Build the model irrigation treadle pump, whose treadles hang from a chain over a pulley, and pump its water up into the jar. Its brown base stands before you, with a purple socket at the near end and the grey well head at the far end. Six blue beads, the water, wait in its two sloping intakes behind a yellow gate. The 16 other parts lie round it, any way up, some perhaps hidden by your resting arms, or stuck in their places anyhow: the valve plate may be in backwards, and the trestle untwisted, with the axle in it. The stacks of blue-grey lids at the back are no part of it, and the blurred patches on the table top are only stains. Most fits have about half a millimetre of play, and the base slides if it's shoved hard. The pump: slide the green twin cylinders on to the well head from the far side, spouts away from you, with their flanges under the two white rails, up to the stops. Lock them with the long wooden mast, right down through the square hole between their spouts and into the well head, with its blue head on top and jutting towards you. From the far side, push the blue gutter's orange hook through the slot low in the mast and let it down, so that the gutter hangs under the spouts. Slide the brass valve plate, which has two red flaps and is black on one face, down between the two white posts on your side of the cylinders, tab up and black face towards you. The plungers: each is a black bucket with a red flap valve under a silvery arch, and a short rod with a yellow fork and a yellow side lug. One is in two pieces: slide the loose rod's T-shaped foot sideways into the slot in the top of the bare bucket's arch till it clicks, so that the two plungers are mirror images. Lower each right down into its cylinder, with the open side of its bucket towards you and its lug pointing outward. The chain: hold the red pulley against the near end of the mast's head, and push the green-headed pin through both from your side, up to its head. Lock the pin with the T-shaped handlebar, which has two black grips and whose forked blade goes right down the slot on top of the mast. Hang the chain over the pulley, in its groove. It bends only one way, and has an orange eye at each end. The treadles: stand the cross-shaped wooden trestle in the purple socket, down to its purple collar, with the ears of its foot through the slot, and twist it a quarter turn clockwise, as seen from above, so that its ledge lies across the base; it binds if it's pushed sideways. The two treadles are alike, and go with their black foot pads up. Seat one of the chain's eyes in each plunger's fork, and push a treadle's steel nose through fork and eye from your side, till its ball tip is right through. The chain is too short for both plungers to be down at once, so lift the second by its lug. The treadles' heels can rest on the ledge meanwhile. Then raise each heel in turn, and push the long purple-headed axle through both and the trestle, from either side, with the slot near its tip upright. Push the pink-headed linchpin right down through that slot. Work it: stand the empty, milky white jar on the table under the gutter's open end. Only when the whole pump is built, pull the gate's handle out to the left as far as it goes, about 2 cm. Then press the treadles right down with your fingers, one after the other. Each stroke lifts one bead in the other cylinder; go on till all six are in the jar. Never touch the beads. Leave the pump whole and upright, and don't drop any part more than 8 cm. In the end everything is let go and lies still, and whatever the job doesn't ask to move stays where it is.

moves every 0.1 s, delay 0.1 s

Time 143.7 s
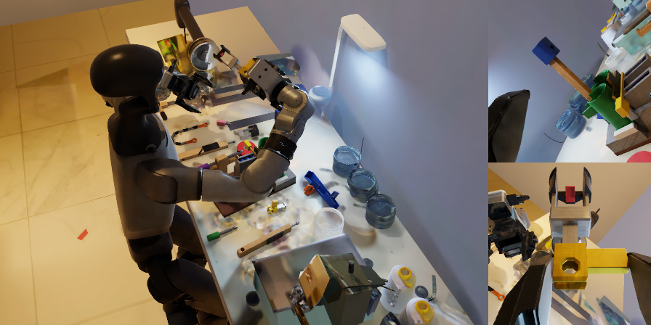C548 R501670480442509581564444553043e506686407 L474710496566488426455572448070e412709506

R508488497501503497490e500492500
R505489498
R504489498503502500490
R503489499503502500490
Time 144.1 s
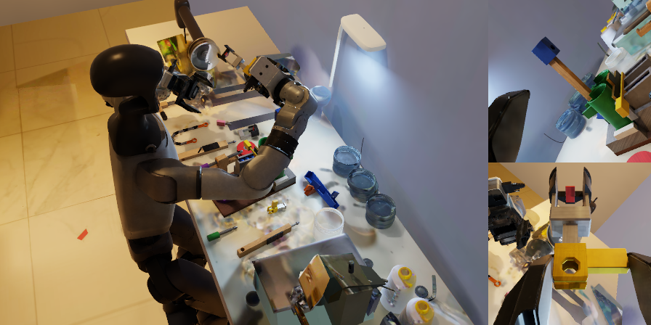C548 R503669480444513582563443552043e506683407 L474710496566488426455572448070e412709506

R503488499503502500490
R503489498503501500490
R503489498503501500490
R503488498503501500490
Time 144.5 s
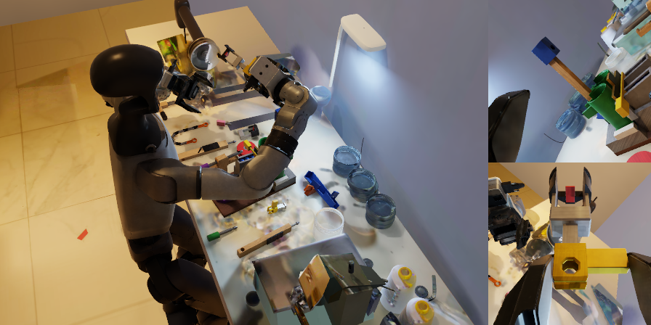C548 R503669480444513582563443552043e506683407 L474710496566488426455572448070e412709506

R503488499503501500490
R503488499503501499490
R503488499504501499490
R502489498504501500490
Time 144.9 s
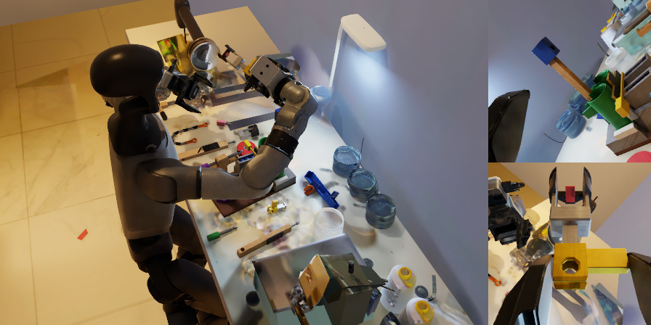C548 R503669480444514582563443553043e506683407 L474710496566488426455572448070e412709506

R502489498504501500490
R502488498503501500490
R503488499503502500490
R503488498504502500490
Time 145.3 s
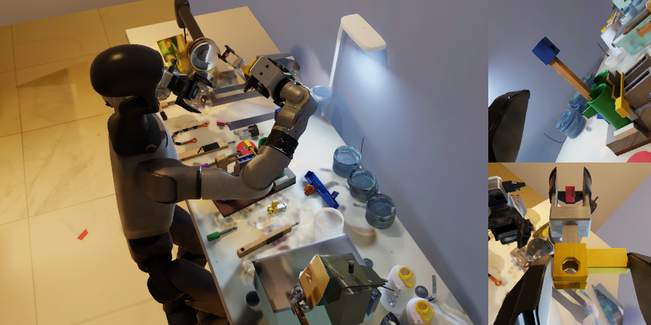C548 R503669480444514582563443553043e506683407 L474710496566488426455572448070e412709506

R503488498504502500490
R502488498504501500490
R503488498503501500490
R503488498503501500490
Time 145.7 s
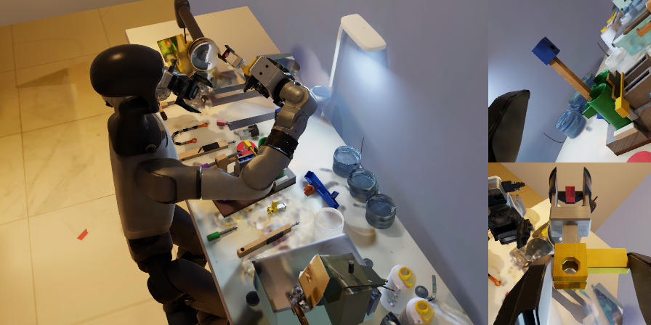C548 R503669480444514582563443553043e506683407 L474710496566488426455572448070e412709506

R503488498504501500490
R502488499504501500490
R502488499504501500490
R502488499504501500490
R503488499504501500490
R502488498504501500490
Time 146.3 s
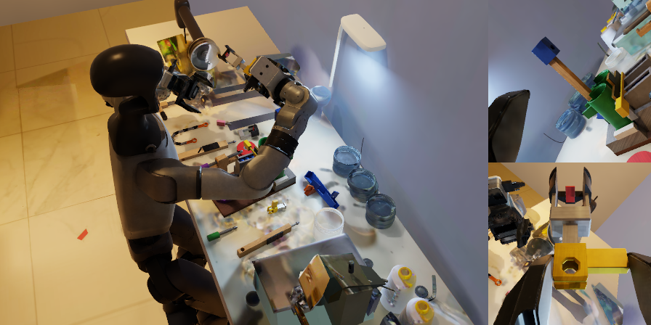C548 R503669480444514582563443552043e506683407 L474710496566488426455572448070e412709506

R502489498503501500490
R500492499502501497490e500496500
R497499503499500492490e500494503
R492509507495498484490e499491506
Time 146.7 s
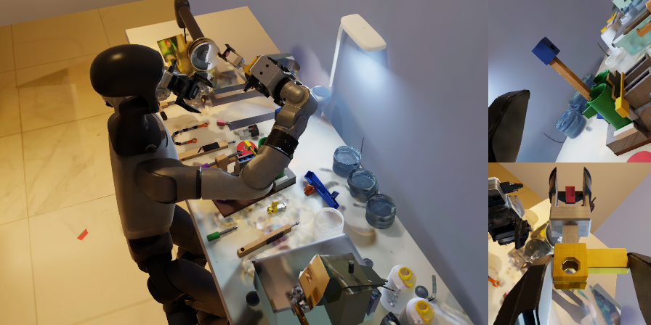C548 R503669480445514582562442552043e506682407 L474710496566488426455572448070e412709506

R488520510491496475490e499488509
R487531510488493467490e498486512
R489538508485492461490e497485513
R494543505482490456490e496483515
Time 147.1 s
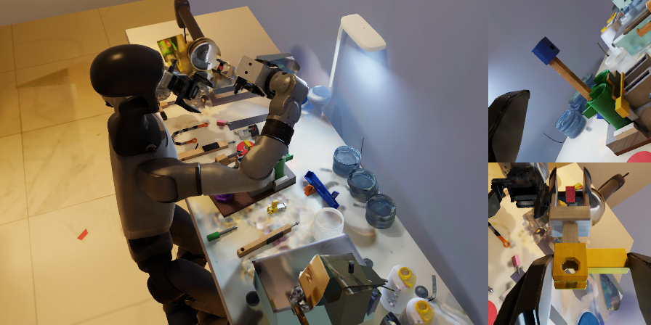C548 R498678483448541575538433564043e505679411 L474710496566488426455572448070e412709506

R502545500480489453490e494482515
R511543496479489451490e493481515
R521539491478489451490e492482514
R527531488478489452490e492483514
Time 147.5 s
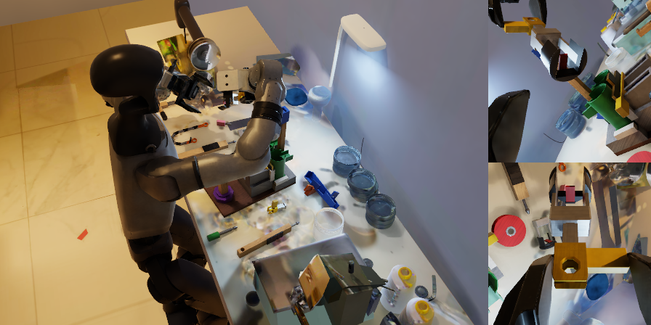C548 R498694483474581553489443582043e503673416 L474710496566488426455572448070e412709506

R532521486479490454490e491484512
R534512485481491459490e492485510
R532504487484493465490e492487508
R527499490487496473490e494491506
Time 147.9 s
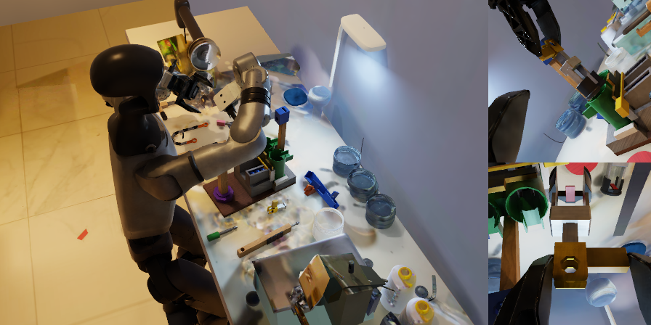C548 R507703478516594529454481587043e500667420 L474710496566488426455572448070e412709506

R519496494492498482490e496494504
R511495497497500491490e498497501
R507494499501501496490
R504494501502502498490
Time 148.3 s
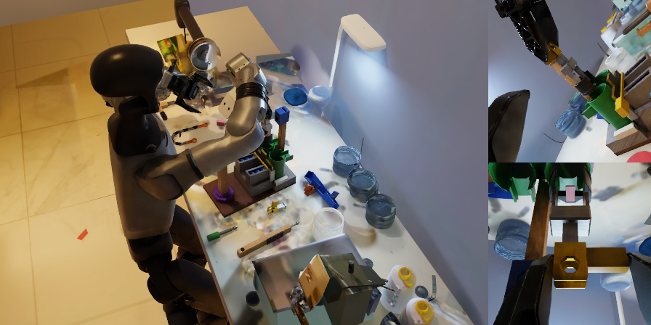C548 R512704476533592521448500585043e499665422 L474710496566488426455572448070e412709506

R504494501502502499490
R504494501502502499490
R504494502502502499490
R504494502502502499490
R504493502502502499490
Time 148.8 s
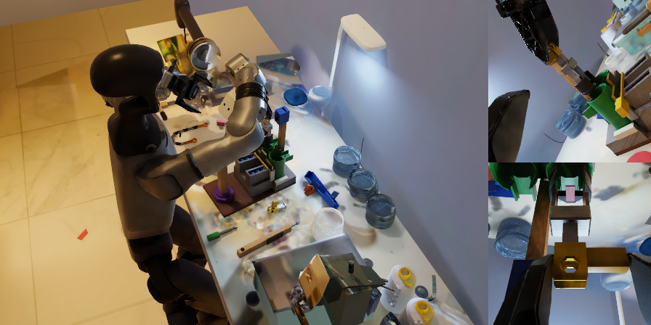C548 R512704476534592520448500585043e499665422 L474710496566488426455572448070e412709506

R504493501502502500490
R503493501502502500490
R503494501502502499490
R503494502503502499490
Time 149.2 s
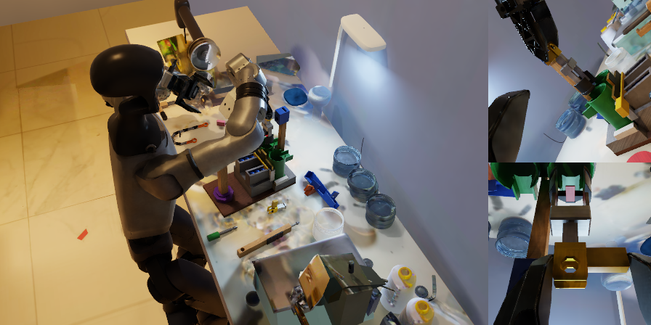C548 R513704476534592520448501585043e499665422 L474710496566488426455572448070e412709506

R503494502503502499490
R504493501503502500490
R504493501502502500490
R504493501502502500490
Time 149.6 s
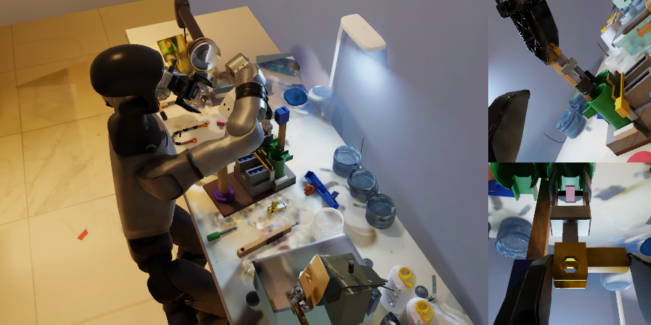C548 R512704475534592520448501585043e499665422 L474710496566488426455572448070e412709506

R503494502502502500490
R502494502503502500490
R503494502503502500490
R503494502503502499490
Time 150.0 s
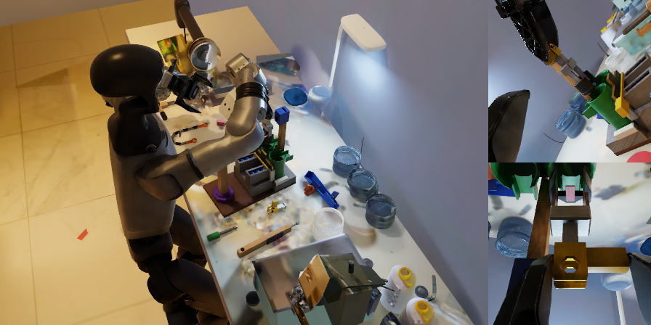C548 R513704475534592520448501585043e499665422 L474710496566488426455572448070e412709506

R503494502502502499490
R503494502502502500490
R504493501502502500490
R503493501503502500490
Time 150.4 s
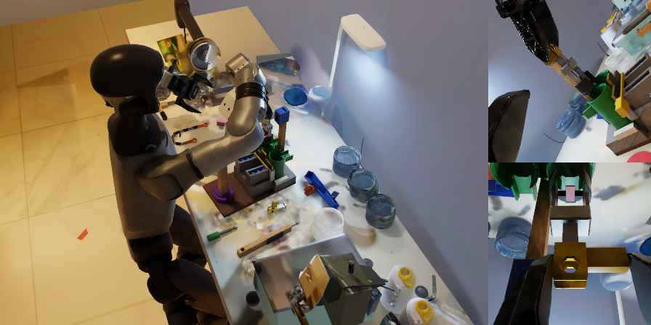C548 R512704476534592520448501585043e499665422 L474710496566488426455572448070e412709506

R503494501503502499490
R503494502503502499490
R503494502502502500490
R504497502502502500490
